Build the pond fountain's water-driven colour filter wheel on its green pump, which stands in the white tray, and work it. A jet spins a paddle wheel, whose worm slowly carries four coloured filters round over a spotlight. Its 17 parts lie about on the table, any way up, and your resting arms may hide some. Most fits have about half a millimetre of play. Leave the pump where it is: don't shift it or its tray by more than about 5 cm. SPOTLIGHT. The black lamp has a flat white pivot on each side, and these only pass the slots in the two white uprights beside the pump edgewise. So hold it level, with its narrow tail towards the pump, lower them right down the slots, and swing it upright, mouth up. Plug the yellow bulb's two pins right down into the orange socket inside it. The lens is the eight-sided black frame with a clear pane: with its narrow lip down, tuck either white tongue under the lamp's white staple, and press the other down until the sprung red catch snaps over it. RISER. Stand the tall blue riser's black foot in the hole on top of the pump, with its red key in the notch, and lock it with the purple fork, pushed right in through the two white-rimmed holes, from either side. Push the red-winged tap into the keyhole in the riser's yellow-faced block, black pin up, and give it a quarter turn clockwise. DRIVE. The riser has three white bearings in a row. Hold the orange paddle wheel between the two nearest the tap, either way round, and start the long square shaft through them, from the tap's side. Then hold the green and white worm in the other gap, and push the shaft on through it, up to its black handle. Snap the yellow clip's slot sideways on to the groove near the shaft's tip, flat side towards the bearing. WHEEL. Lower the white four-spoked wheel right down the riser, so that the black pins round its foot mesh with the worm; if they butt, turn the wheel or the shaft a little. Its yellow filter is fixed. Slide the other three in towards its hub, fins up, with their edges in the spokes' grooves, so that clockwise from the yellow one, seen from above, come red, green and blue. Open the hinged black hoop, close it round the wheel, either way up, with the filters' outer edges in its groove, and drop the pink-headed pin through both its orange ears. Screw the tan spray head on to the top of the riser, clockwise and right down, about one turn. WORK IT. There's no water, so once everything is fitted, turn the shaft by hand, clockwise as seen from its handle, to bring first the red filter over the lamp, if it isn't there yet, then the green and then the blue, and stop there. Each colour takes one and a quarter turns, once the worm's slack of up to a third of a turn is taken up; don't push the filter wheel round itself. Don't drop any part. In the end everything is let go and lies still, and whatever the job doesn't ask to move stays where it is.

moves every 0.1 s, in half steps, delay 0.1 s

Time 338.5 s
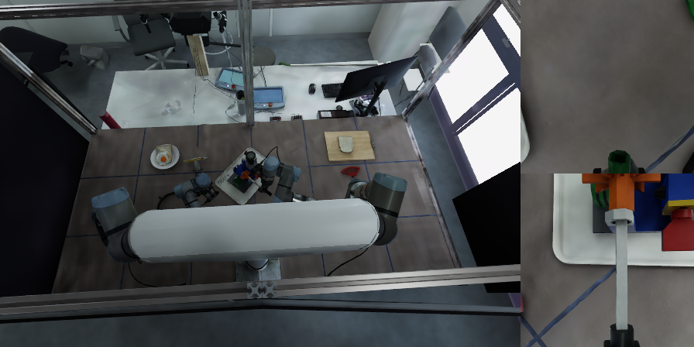C564 R511873400490599491561513578019 L414895407481597517431499428032

L560444528536498470490
L574432534542496464490
L584426537546496461490
L588426539548496459490
L590426539550496459490
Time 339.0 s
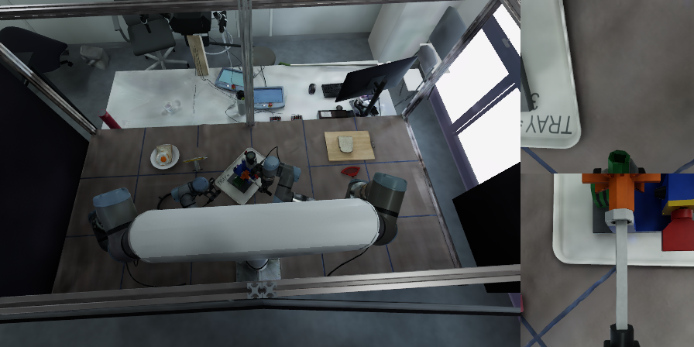C564 R511873400490599491561513578019 L424886412497593536434525430032

L590430539551496457490
L590432539551496457490
L576442533544496463490
L564454528536496468490
L551464521530498474490
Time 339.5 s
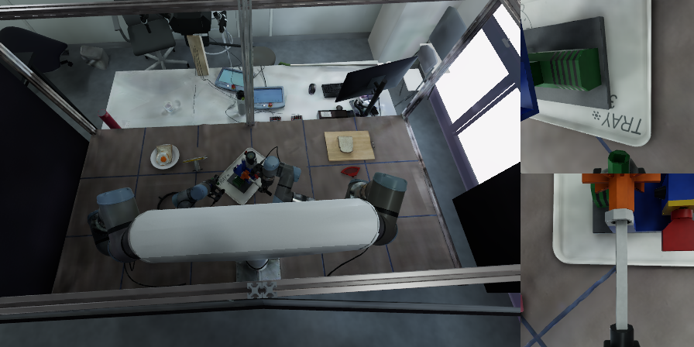C564 R511873400490599491561513578019 L439875418516579560444557440032

L545472519525498477490
L535478516521498483490
L533480516521498483490
L535480516521498483490
L537480516521498481490
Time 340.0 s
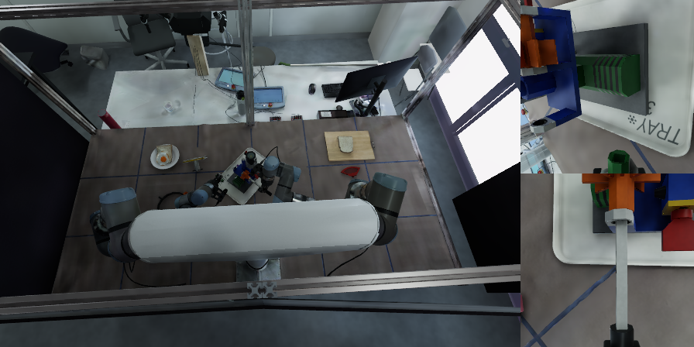C564 R511873400490599491561513578019 L444872421522570568450568446032

L539480516523498481490
L533484514519498483490
L535484514519498483490
L535484516519498483490
L539484516521498481490
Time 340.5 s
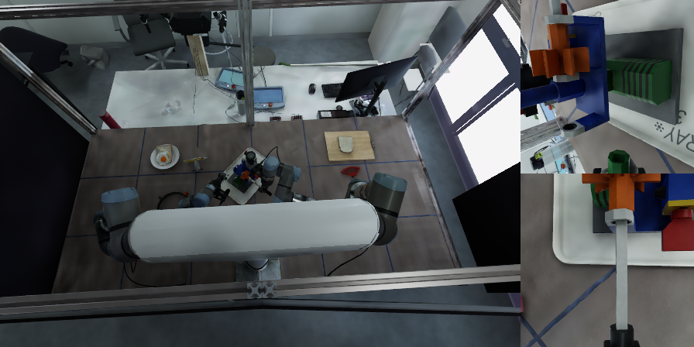C564 R511873400490599491561513578019 L449869423527560575458578453032

L541484518523498481490
L533486514519498485490
L533488514519500485490
L533488514521500483490
L537486516521498481490
